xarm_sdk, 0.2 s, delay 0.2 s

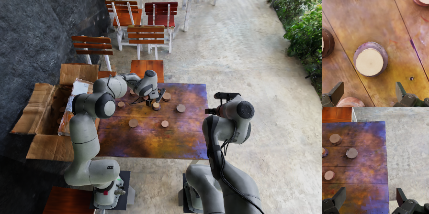R 350 -345 385, 46 -1 -89, 0 -100 1, 88. L 604 47 59, 0 0 -100, -91 41 0, 88. Camera -149 -35 1277, 50 1 -86, 4 -100 1
right.set_servo_cartesian([349.8, -344.7, 385.2, 179.6, -27.2, 0.1])
right.set_gripper_position(849)
left.set_servo_cartesian([603.9, 47.4, 58.8, 179.9, 0.3, -114.4])
left.set_gripper_position(850)

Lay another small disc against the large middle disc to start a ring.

left.set_servo_cartesian([596.5, 27.7, 49.0, 179.9, 0.0, -114.2])
left.set_gripper_position(846)
